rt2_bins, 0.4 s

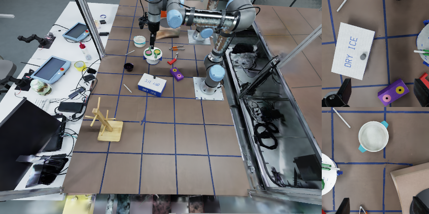R 534 -207 359, 6 2 -100, 2 -100 -1, 88. L 507 267 356, 4 4 -100, -8 -100 -5, 88. Camera 467 1124 1014, -4 -47 -88, -100 -2 5

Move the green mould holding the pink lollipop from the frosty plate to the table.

0 128 128 128 128 128 128 0 142 101 106 117 127 84 0
